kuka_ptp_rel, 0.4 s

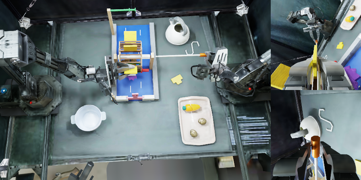R joints 30 -32 71 -56 78 52, 109 -311 125, 79 26 -56, -58 3 -81, 16. L joints 7 9 57 4 -65 65, 50 26 158, 5 -100 -3, -41 1 -91, 6. Camera -316 27 970, 32 -1 -95, -6 -100 -1

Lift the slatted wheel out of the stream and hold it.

R: PTP_REL {A1 -6.14, A2 -3.89, A3 -0.58, A4 5.11, A5 -3.98, A6 -2.24}
R: GRIP(0.0)
L: PTP_REL {A1 -0.14, A2 -2.06, A3 -0.19, A4 -0.12, A5 1.86, A6 -0.06}
L: GRIP(0.0)
